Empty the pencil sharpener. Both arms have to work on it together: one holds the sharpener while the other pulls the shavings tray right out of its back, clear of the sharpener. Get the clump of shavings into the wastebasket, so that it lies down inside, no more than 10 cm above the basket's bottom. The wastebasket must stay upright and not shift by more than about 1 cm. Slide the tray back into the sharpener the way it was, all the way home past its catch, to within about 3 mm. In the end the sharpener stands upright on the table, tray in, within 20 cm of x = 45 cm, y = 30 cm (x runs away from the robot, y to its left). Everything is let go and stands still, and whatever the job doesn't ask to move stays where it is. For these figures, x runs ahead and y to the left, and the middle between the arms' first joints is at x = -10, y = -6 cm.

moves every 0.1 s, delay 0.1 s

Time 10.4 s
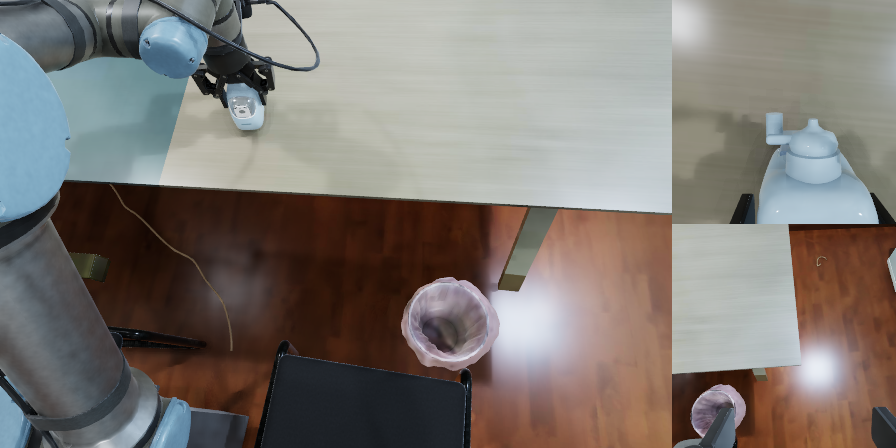C566 R635584303510588547599497485088 L441680392500600500600500503065

L500501500500500500460
L500501500500500500460
L500501500500500500460
hold
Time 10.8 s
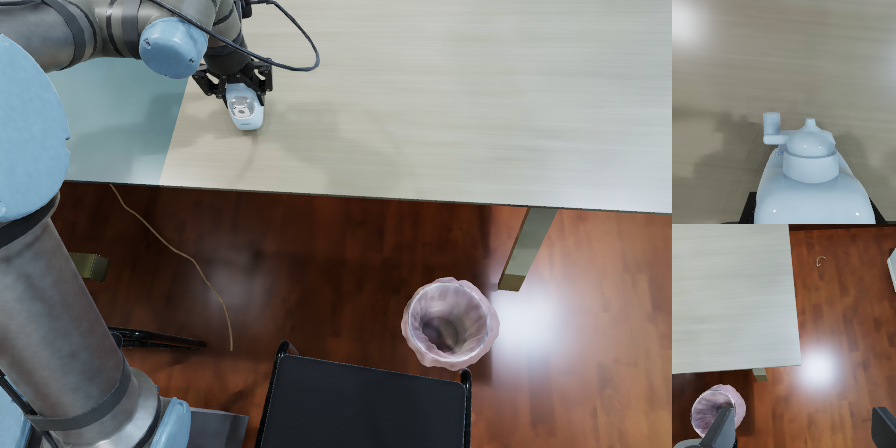C566 R635584303510588547599497485088 L441680392500600500600500503060

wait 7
R491504504502497498500 L500490500
R481508509504493496500 L500480500
R465515516508487492492 L503464500500508499490
R456519520510484490492 L506457500501516498490
R444525525513480487486 L512466500502529496490
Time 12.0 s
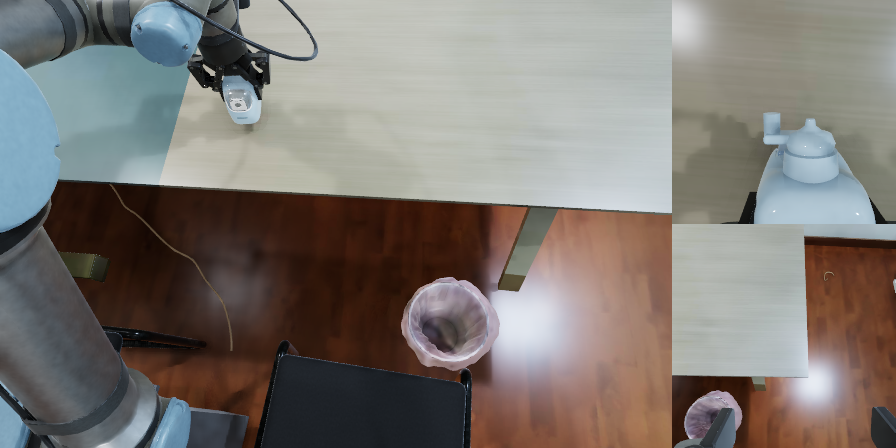C566 R624589308510583555599490498080 L442670392501600499600499494060

R438527528514478486494 L516480499503537495490
R434528530515476485488 L518489498503542494490
R434528530515476485494 L518489498503542494490
R434528529515476485487 L518489498503542494490
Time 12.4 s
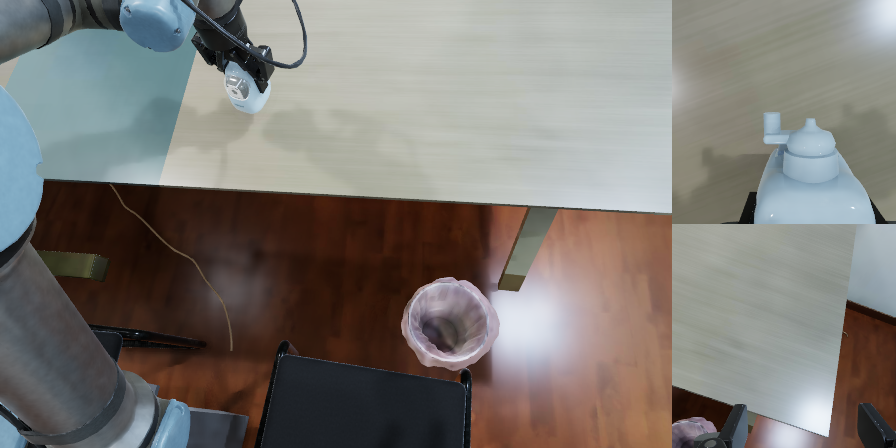C566 R600599318505569572593470522067 L448665391508600500585493448060

R434529529515476485494 L518489498503542495490
R434529529515476485488 L518488498503542495490
R434530529515476484493 L518488498503543494490
R434530529514476484487 L518488498503543494490
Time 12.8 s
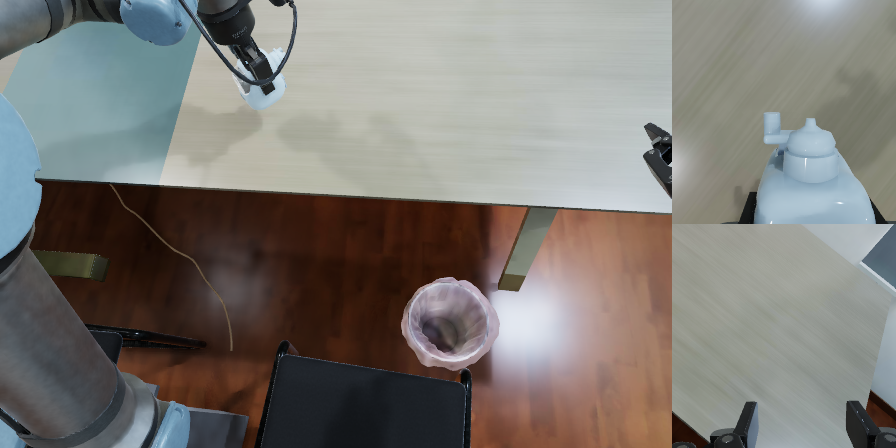C566 R576609329492554584575448540055 L454661390514599497545491411060

R434530529514476484493 L517489497503542494490
R434530529514476485488 L518490497503542495490
R433531529515476484494 L518491497502542494490
R433530529515476485488 L518491498502543495490
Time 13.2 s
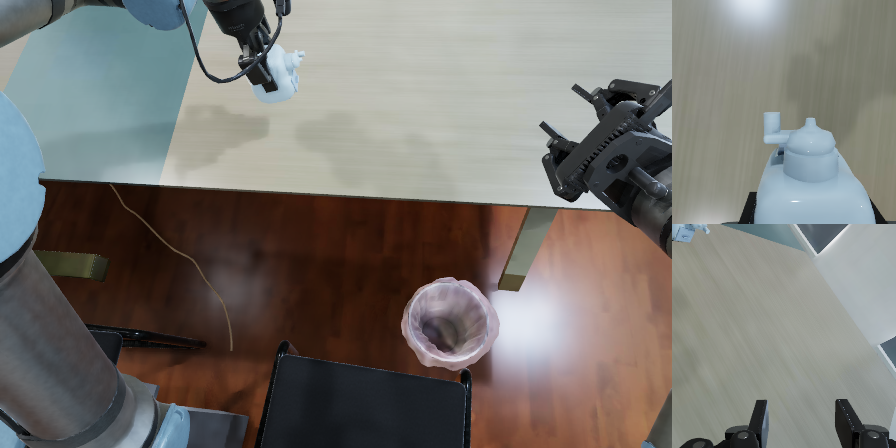C566 R554619338477542588552429548045 L460658389518598492498493400060

R433530529515476485493 L517491498502542494490
R434530529515476485487 L516491498503539495490
R434530529515476484493 L515492498502535495490
R434530529515477484488 L511494498502527497490
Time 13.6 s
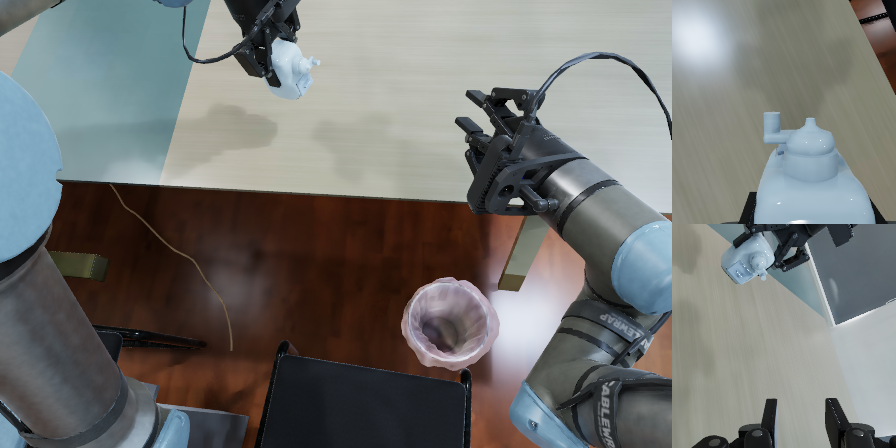C566 R526631350455530584518411542028 L466655388519597485444498417060

R434530528515477485493 L508495499501520497490
R435530528514477485488 L504497499501510498490
R436530528514477486494 L502498501500504499490
R444526529510483489492
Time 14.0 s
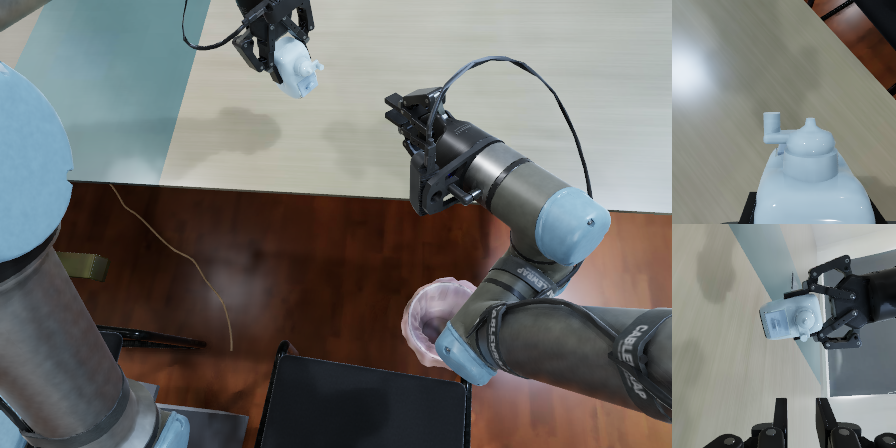C566 R505640358438526574493404528019 L468654388519597482430500428060

R453524529507488493500
R462519530503495496500
R465518532502497498500
R472514527
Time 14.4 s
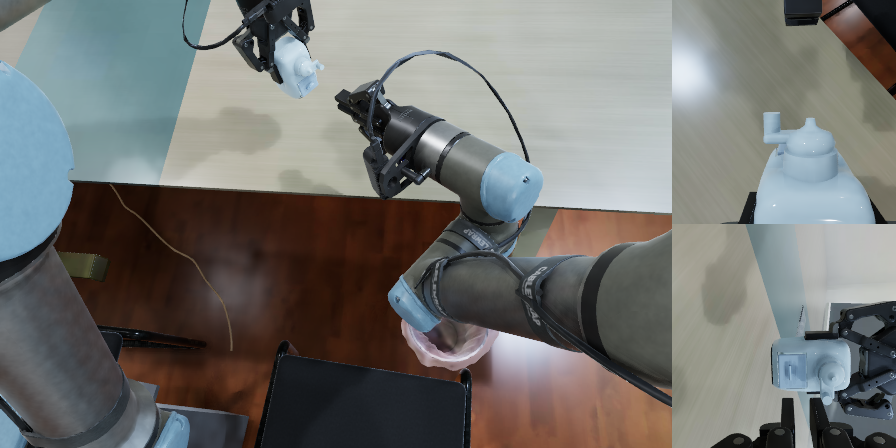C566 R488648369431526567482403518014 L468654388519597482430500428060

R478511521
R490506511
R496503505
hold
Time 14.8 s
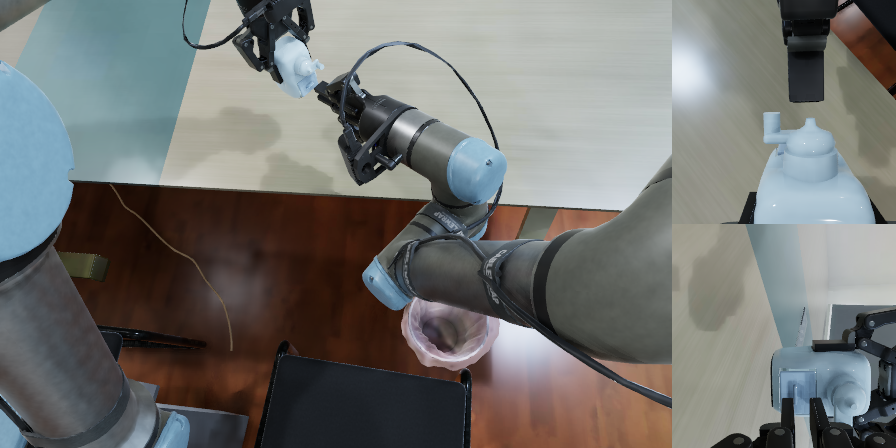C566 R480652376430526567481403518014 L468654388519597482430500428060

hold
R496504506
R492506511
R489506513
R491505510
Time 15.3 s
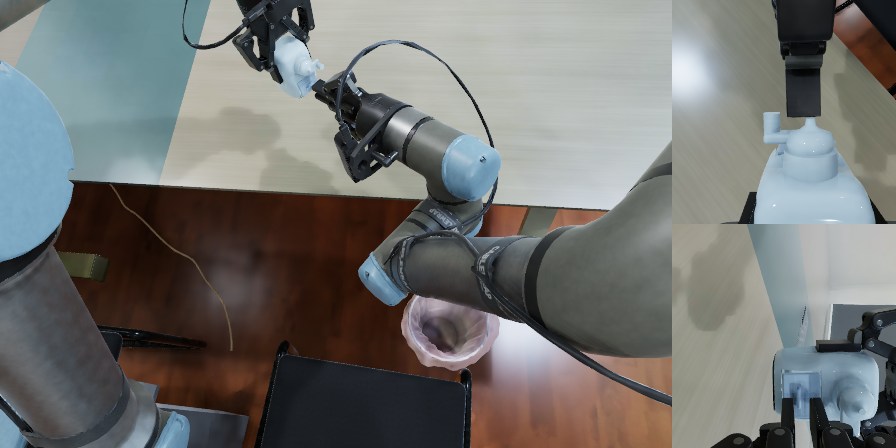C566 R479653378430526567481403518014 L468654388519597482430500428060

R492504508
R493504507
R495502505500500500486
R498501502500500500486
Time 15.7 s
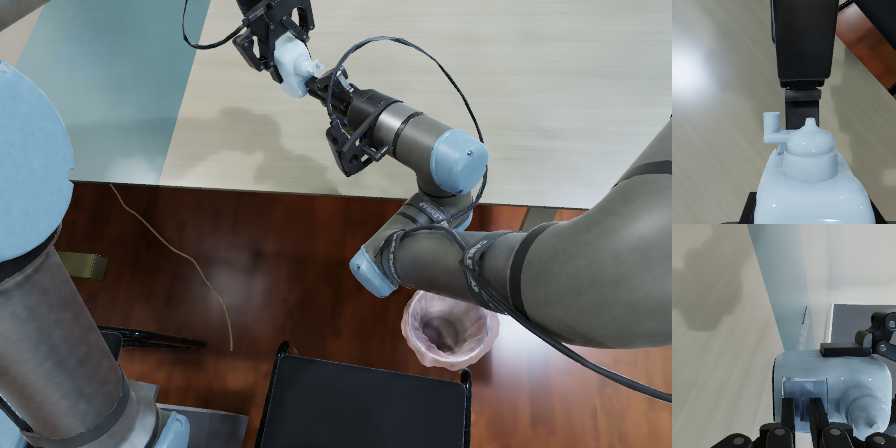C566 R475655381430526567481403518013 L468654388519597482430500428060

R500500500500500500488
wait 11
R502499498
R505497496
R510495491
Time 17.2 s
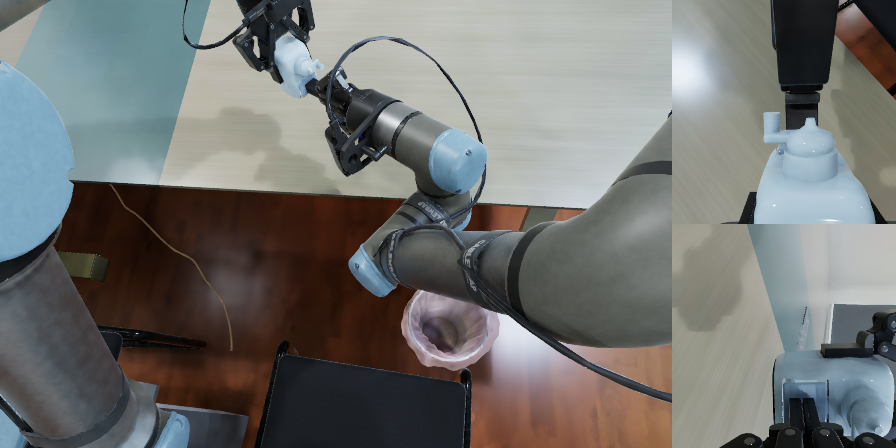C566 R476654381430526567481403518004 L468654388519597482430500428060

R513494488
R516492484
R517491484
R518491483
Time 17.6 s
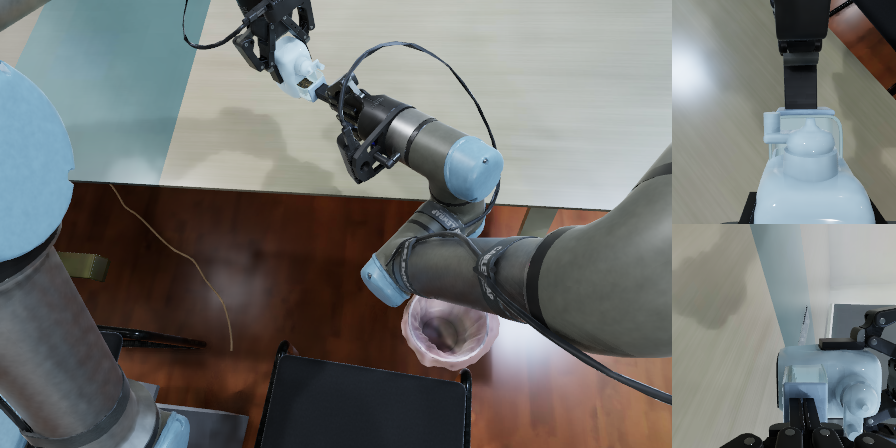C566 R482653375430526567481404518004 L468654388519597482430500428060

R517491483
R516491484
R514491486
R508494492
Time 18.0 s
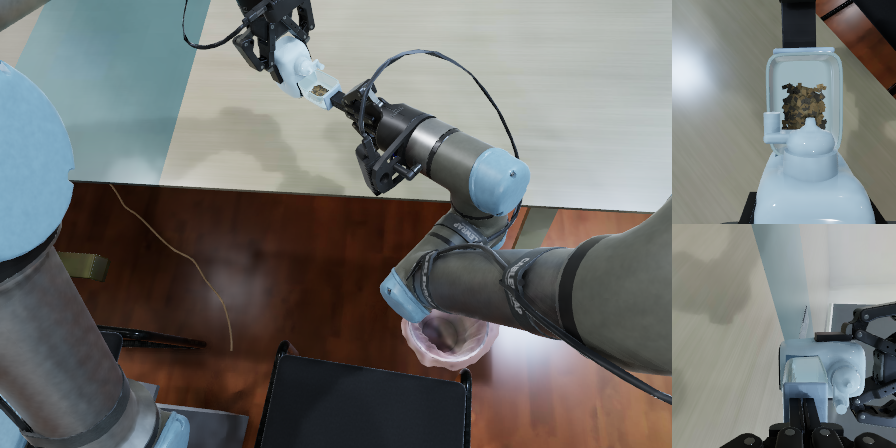C566 R488650370431526567481404518004 L468654388519597482430500428060

R503496496
R500498500
R500498500
R499498500
R499498500
R499498500
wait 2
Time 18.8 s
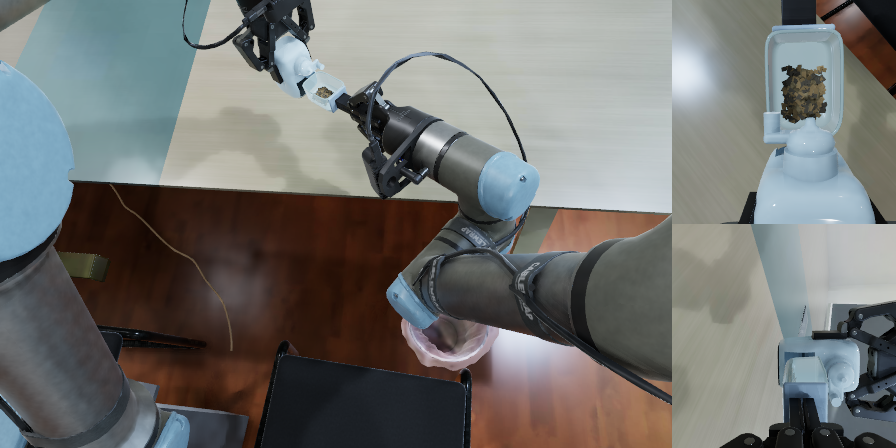C566 R489650369430526567481403518004 L468654388519597482430500428060

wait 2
R508497492
R516494484
R528496467497492494496
R534500457495484489496
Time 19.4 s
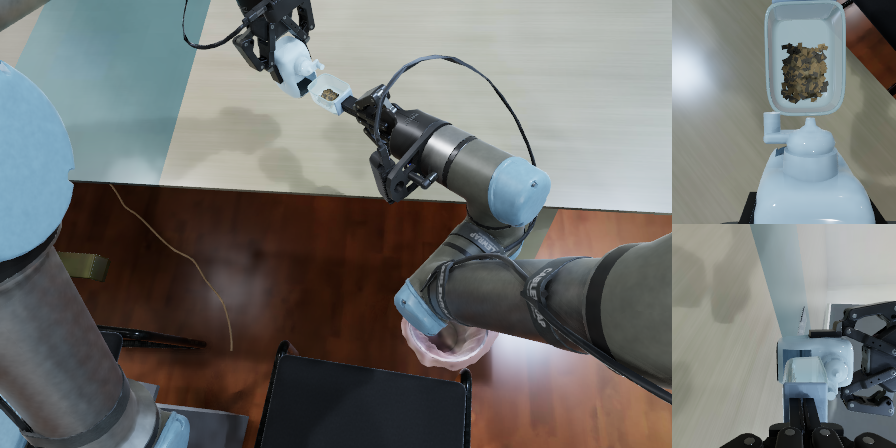C566 R493648363429527565479404518004 L468654388519597482430500428060

R543504444493475482496
R546507438492472480496
R549510434491472480497
R549513435492475482497
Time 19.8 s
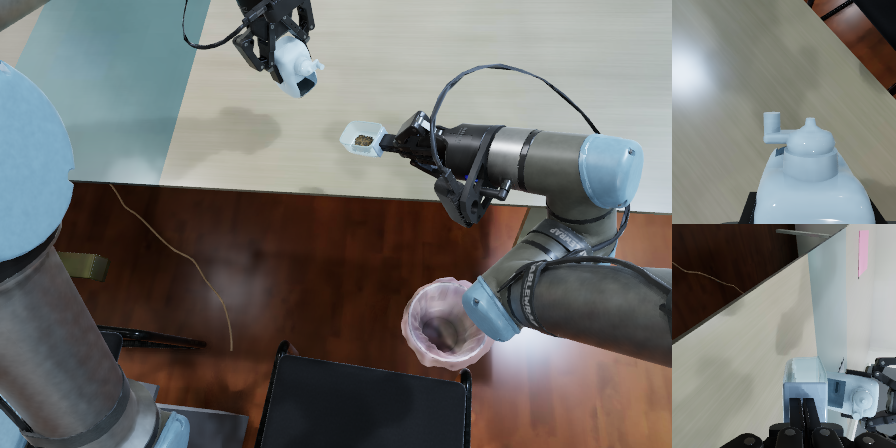C566 R510650342422551536451414516004 L468654388519597482430500428060

R549517437494479485496
R548520437495482488496
R547528440495486490496
R546535443495487491496
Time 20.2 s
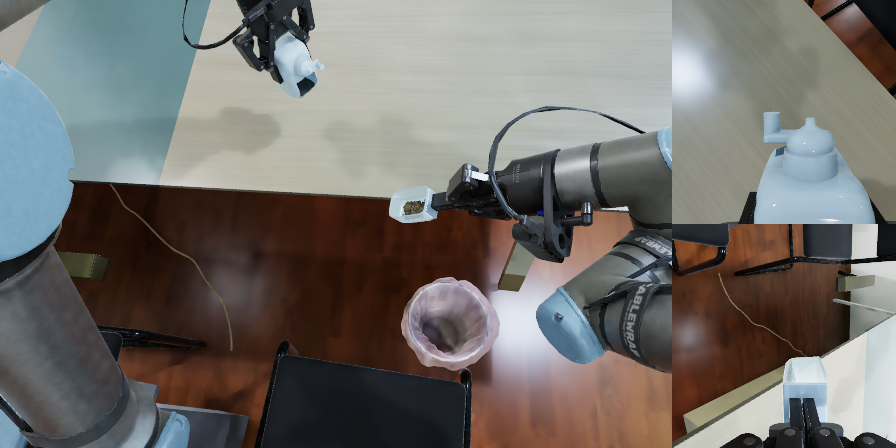C566 R527657319426566513435425507004 L468654388519597482430500428060

R540550456497490493497
R534561465498492494496
R523574481498496496496
R516578491498498498496
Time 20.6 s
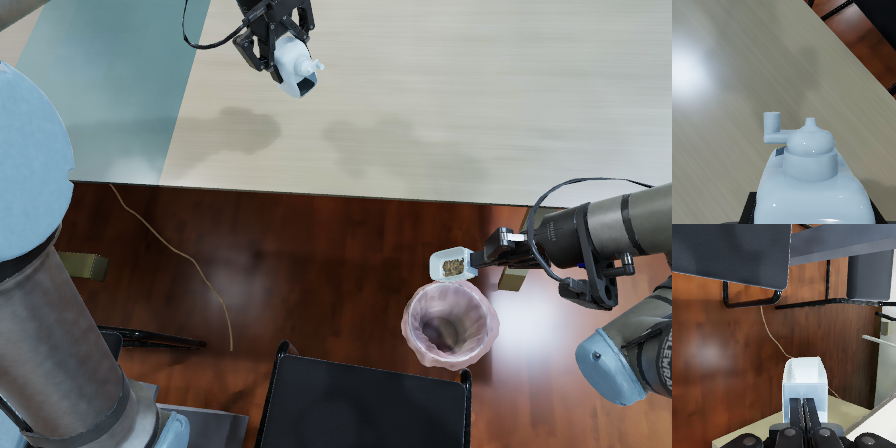C566 R539674306430571504429430502004 L468654388519597482430500428060

R510582499
R510582500
R509582501
R509581501
